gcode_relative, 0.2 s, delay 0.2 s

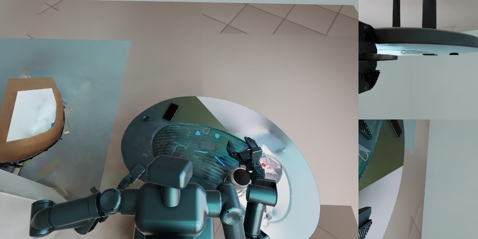R 370 -337 212, 93 25 -28, 25 -97 -1, 82. L 180 261 25, 81 -59 -1, 0 0 100, 11. Camera -109 -35 1261, 49 1 -87, 3 -100 0

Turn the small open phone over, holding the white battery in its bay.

T2 G91 G1 X0.6 Y-0.3 Z0.2 A0.0 B0.0 C0.0 S0.0
